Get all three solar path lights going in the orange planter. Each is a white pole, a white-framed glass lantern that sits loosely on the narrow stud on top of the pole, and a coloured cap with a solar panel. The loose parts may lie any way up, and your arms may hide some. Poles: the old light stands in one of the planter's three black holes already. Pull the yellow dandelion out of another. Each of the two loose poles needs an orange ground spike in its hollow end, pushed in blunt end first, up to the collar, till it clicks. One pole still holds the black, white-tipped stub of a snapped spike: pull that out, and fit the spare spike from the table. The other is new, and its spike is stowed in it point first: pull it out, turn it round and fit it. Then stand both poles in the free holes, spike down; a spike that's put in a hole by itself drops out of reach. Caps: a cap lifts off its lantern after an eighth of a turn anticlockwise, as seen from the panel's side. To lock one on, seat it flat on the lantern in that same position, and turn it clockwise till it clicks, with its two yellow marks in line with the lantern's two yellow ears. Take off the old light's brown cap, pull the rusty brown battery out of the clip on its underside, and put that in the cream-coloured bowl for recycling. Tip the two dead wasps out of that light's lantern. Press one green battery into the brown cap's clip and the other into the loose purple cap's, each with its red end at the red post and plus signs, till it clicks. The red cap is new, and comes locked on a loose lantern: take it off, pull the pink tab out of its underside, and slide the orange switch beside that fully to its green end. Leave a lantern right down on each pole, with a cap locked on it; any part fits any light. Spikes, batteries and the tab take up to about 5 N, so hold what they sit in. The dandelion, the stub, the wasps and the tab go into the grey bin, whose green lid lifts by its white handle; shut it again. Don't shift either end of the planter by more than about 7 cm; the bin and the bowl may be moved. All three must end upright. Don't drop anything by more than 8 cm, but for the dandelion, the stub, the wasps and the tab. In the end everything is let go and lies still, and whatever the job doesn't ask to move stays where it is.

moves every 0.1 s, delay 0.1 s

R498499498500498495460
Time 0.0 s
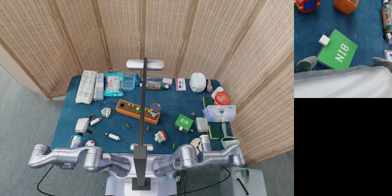C559 R587795376449575542503452588105e615725299 L414790367560572535489464593103e378716299

R495498496500497490460
R492497494499495486466
R490496493499494484484
R490496492499493483495
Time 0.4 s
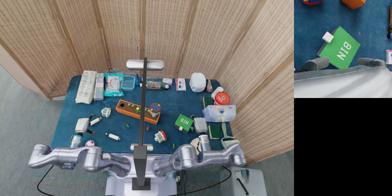C559 R585794375461583540491453588051e616723299 L414790367560572535489464593103e378716299

R489497492499493483500
R490497492499494483500
R489497492499494483500
R490498492499494483500
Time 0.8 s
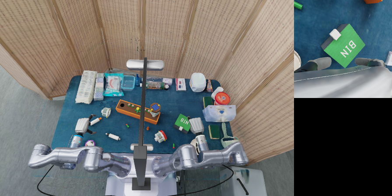C559 R582792371482591536471460587047e616719300 L414790367560572535489464593103e378716299

R489499493499494484500
R490502493499494484500
R490503493499493483500
R491506493499494483500
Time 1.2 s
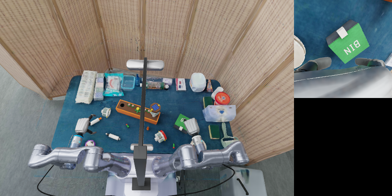C559 R578792369504594535454470584047e616718300 L414790367560572535489464593103e378716299

R491508494499494484500
R492512494498494484500
R492514494498494483500
R492515494499494484500
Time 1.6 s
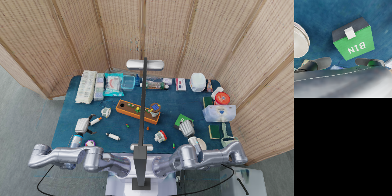C559 R576796367526590536440486579047e616721301 L414790367560572535489464593103e378716299

R492516494499494484500
R494517495499494483500
R493517495498494483500
R494517495498494483500
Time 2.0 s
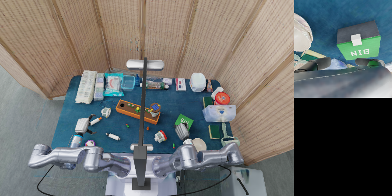C559 R574801365545581538432503573047e614728302 L414790367560572535489464593103e378716299

R494517495499495483500
R495517496499495483500
R495517495498495484500
R496516496498494483500
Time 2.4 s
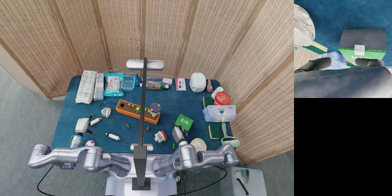C559 R572807363562567542430523567047e612736303 L414790367560572535489464593103e378716299

R496516496499494483500
R496515497499495485500
R497513498499496487500
R499507499499498493500
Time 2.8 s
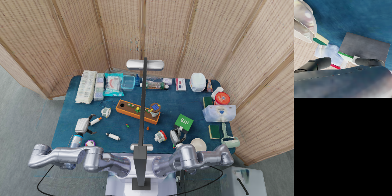C559 R570813362572551547432541561047e609743303 L414790367560572535489464593103e378716299

R500506499500498494500
R499506499500497492500
R499508498499497491500
R499507499499498492500
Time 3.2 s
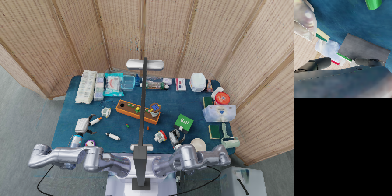C559 R570816362576543550435549558047e607746304 L414790367560572535489464593103e378716299

R499508499500498492500
R499507499500498492500
R500505499500499495500
hold
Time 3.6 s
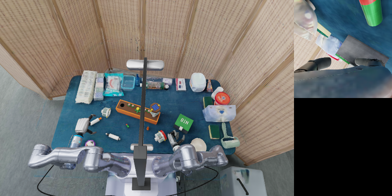C559 R569818362578534552439556556047e605749304 L414790367560572535489464593103e378716299

hold
hold
hold
R503499505
R506499509
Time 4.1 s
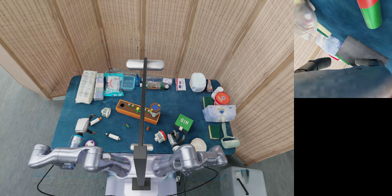C559 R570819362579534552439556556047e605750304 L414790367560572535489464593103e378716299

R506499510
R505499508
R504499507
R504500506
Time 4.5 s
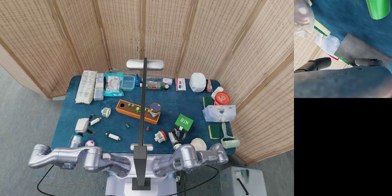C559 R572818365579533552439556556047e605748307 L414790367560572535489464593103e378716299

R503500506
R503500506
R503499506
R503499506
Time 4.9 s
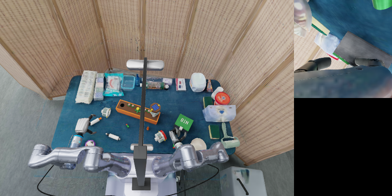C559 R573818367579533552439556556047e606746308 L414790367560572535489464593103e378716299

R502492504501499499500
R501485501502499498500
R500474501505499498500
R501468502506498497500
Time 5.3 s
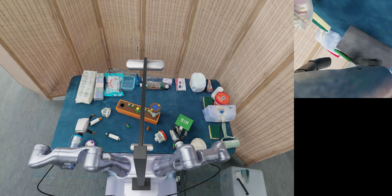C559 R574814368579530554440556557047e607744309 L414790367560572535489464593103e378716299

R504466506506498496500
R506466509506498496500
R508467514507498496500
R510469518507498496500
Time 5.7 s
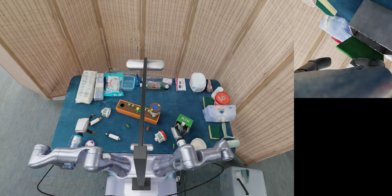C559 R575801371578521558441555559047e610738309 L414790367560572535489464593103e378716299

R512472522507498496500
R513475524507498496500
R513480525506498496500
R513484525506498496500
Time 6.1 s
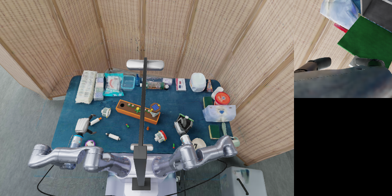C559 R580790380578512562442552563047e611731313 L414790367560572535489464593103e378716299

R513489523505498496500
R512493521505498496500
R510495519504498496500
R508497517503499497500
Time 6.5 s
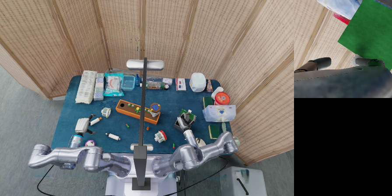C559 R586787388577503564443551565047e611727316 L414790367560572535489464593103e378716299

R504498510
R504499508502499499500
R504501509
R503500506
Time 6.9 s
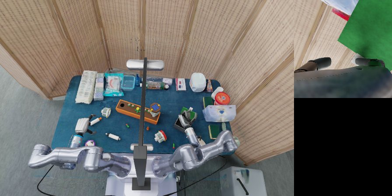C559 R588786393576500565444550566047e611726318 L414790367560572535489464593103e378716299

R502500505501500499500
R503500506502500499500
R503501507
R503500507501499499500
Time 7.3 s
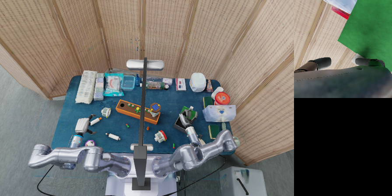C559 R589786395576498565444549567047e610727318 L414790367560572535489464593103e378716299

R503500507
R503500506502499499500
R501500504
hold
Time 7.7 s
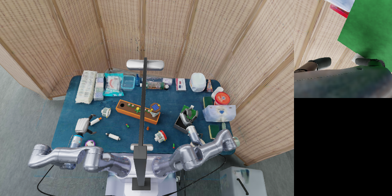C559 R591787397575496566444549567047e610727319 L414790367560572535489464593103e378716299

hold
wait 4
R491496493
R483492485
R472482495500496500500
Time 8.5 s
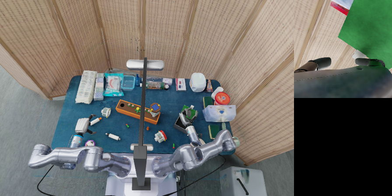C559 R588785396575494566445549567047e610727319 L414790367560572535489464593103e378716299

R468473508501492499500
R466464523503488498500
R468464530503487497500
R467465533503487497500
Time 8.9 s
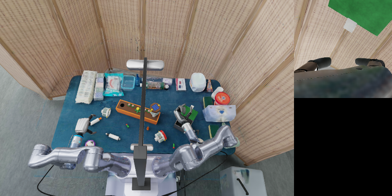C559 R577776399568492573439548562047e609721323 L414790367560572535489464593103e378716299

R464468533502487498500
R467475527502489499500
R472481522501492500500
R474485519500493501500
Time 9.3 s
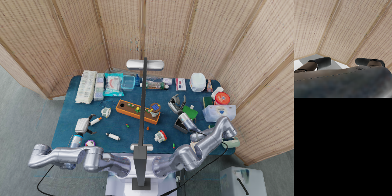C559 R562762413553487584429547552047e605709331 L414790367560572535489464593103e378716299

R482489514501495500500
R481492513500495501500
R474493515498494503500
R468488517499494504500
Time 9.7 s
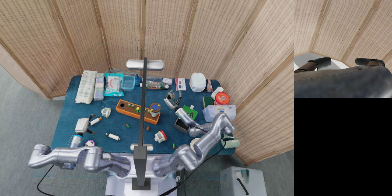C559 R553757419546489588424545546047e601706335 L414790367560572535489464593103e378716299

R479492512499496502500
R478497510497497504500
R472501512494496506500
R464499513494495508500
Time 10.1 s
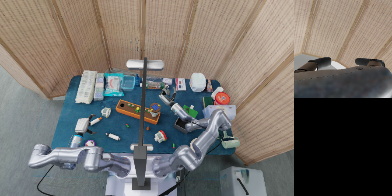C559 R543755425541495591418542540047e597704339 L414790367560572535489464593103e378716299

R477499509497497505500
R476504506495498506500
R470509506492499508500
R465507506491498509500
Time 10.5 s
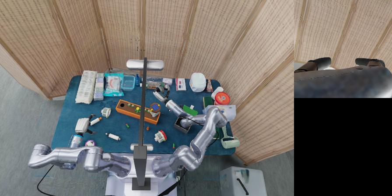C559 R534755428538504592414537534047e593705343 L414790367560572535489464593103e378716299

R468513502489499510500
R470519498488500510500
R477517496490500508500
R479517496491501508500
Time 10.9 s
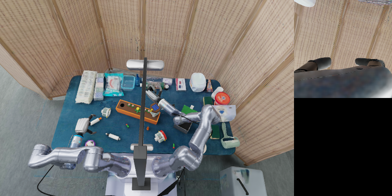C559 R519761429535524591408528528047e587708348 L414790367560572535489464593103e378716299

R476521495489502510500
R478518494490501508500
R480518493490501508500
R479522491488501509500
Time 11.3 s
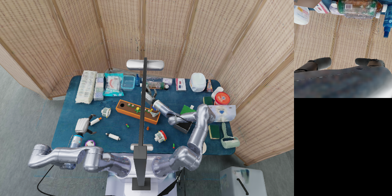C559 R510768427533540585406520527047e582712351 L414790367560572535489464593103e378716299

R480520490490501507500
R482520489490501507500
R481524487489502508500
R485520489491501506500
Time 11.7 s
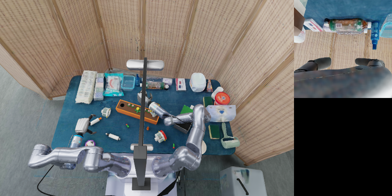C559 R503776423529556577404513526047e579717353 L414790367560572535489464593103e378716299

R485520488491502506500
R485523486489503507500
R488517488492501504500
R491514490494501503500
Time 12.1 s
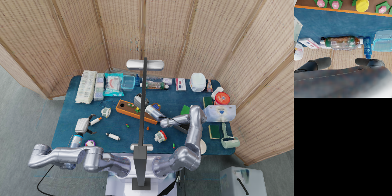C559 R497785418525569568404508527047e575722354 L414790367560572535489464593103e378716299

R489519488492502505500
R486522485491502506500
R488519487492502505500
R491516490493502504500
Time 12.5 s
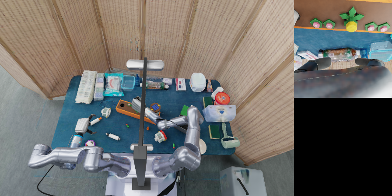C559 R492792413522577560404505529047e572726354 L414790367560572535489464593103e378716299

R492514491494501504500
R495508495496500502500
R496507495497500501500
R496508495497501502500
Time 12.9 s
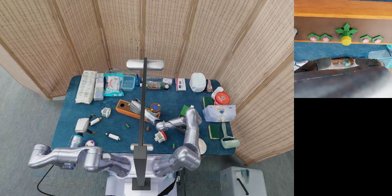C559 R489797410519582554404503530047e571730354 L414790367560572535489464593103e378716299

R496506496497501502500
R498504497
R498505497498501501500
R498504497
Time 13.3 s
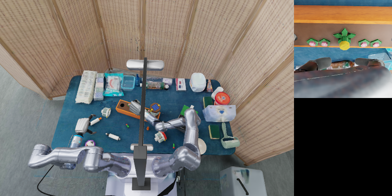C559 R488799408518584551405501531047e570731354 L414790367560572535489464593103e378716299

R498504498498500501500
R497505497498500501500
R496506496498500501500
R497506495497500502500
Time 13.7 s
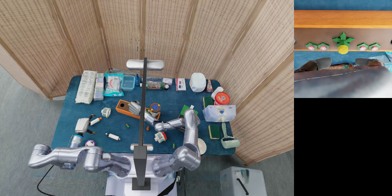C559 R487800407517585549405501531047e569732353 L414790367560572535489464593103e378716299

R499504497
hold
hold
hold
